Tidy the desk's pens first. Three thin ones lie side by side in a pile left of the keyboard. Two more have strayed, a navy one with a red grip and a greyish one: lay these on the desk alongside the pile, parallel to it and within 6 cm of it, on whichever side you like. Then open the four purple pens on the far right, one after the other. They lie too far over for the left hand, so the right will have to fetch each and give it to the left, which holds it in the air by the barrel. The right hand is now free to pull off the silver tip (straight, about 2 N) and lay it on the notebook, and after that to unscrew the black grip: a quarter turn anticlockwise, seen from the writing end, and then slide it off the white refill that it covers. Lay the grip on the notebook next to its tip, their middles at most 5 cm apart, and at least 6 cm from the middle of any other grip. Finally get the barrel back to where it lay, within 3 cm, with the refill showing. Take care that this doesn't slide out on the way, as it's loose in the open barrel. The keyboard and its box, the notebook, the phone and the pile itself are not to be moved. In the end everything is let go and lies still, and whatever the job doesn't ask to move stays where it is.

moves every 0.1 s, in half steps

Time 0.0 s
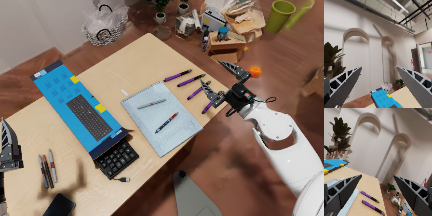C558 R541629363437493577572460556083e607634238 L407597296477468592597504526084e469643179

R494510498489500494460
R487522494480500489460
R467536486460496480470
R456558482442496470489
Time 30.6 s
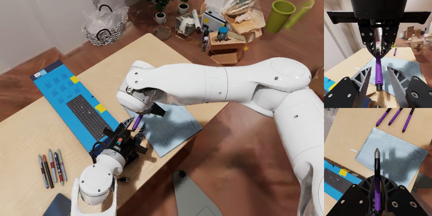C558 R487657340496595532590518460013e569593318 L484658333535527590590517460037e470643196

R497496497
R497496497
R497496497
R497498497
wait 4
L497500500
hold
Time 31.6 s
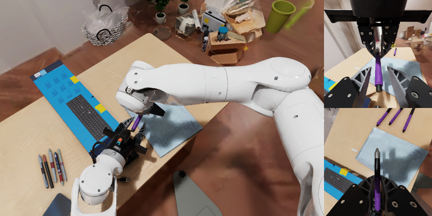C558 R486657339496595532590518460013e568592319 L483658333535527590590517460037e469643196

L496498502500500500463
Re496468507 L496498502500500500463
Re496468507 L497498500500500500478
R503500503 L500500500500500500487
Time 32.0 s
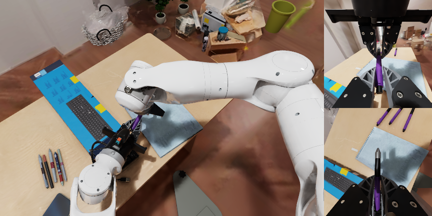C558 R486657339495595532590518460013e568589319 L483657333535527590590517460014e469642196

R503502503501500498515 L500502500500500500487
R503502503501500498515 L500502500500500500487
R502500501500500500512
hold
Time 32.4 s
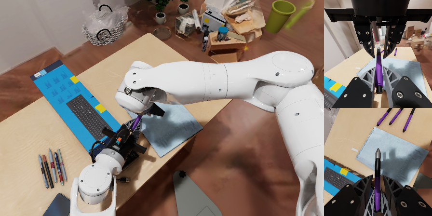C558 R486657339495595532590518460027e568589319 L483657333535527590590517460014e469642196

hold
hold
hold
R505500509497500500500
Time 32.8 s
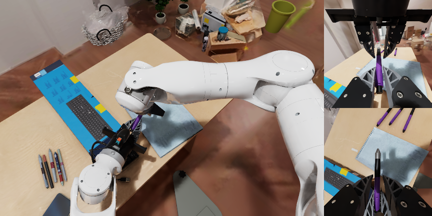C558 R486657339496595532590518460027e568589319 L483657333535527590590517460014e469642196

R509500518492500501500
R518496541485500503500
R525496554479498506500e526488500
R527496558481500508500e523488501
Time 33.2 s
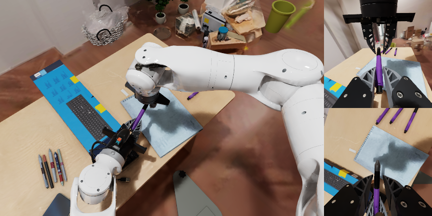C558 R490657347492598520591515460027e572588319 L483657333535527590590517460014e469642196

R525494554483502504500
R515496533490502502500
R506496518496502502500
R499498504
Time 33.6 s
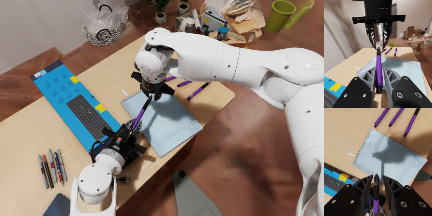C558 R493656353491599514590514459027e574587319 L483657333535527590590517460014e469642196

R499498504
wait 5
R497500497
R495500496
R495500496500500500473
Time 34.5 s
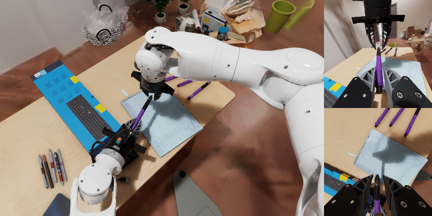C558 R493656353491599513590514459021e573587319 L483657333535527590590517460014e469642196

R497500497500500500473
R498500499500500500486
R497500500500500500488
R502498507500500500488
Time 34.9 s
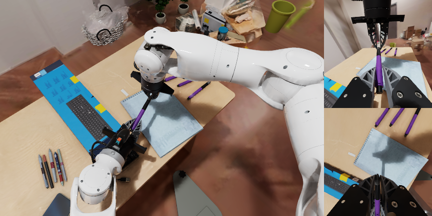C558 R492656353491599513590514459013e573587319 L483657333535527590590517460014e469642196

R505498512500500500488
R513496526
R516496537
R517498532e501508498
